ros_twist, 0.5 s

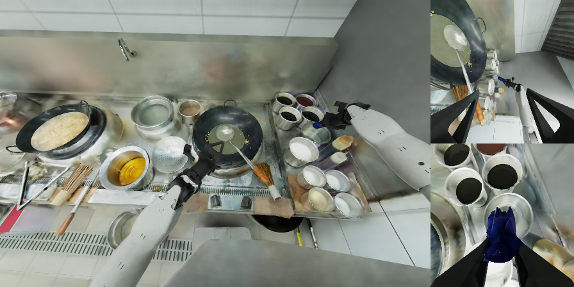R 671 -569 247, 44 -17 -88, -38 -92 -1, 38. L 432 45 368, 79 -59 -18, 5 -22 97, 88. Base. Camera 160 61 846, 54 0 -84, 0 -100 0

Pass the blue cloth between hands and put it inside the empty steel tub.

right_twist: {linear: {x: 0.009, y: -0.018, z: -0.008}, angular: {x: -0.01, y: 0.03, z: -0.03}}
right_gripper: {position: 0.035}
left_twist: {linear: {x: 0.000, y: 0.000, z: 0.000}, angular: {x: 0.00, y: 0.00, z: 0.00}}
left_gripper: {position: 0.090}
cmd_vel: {linear: {x: 0.000, y: 0.000}, angular: {z: 0.000}}
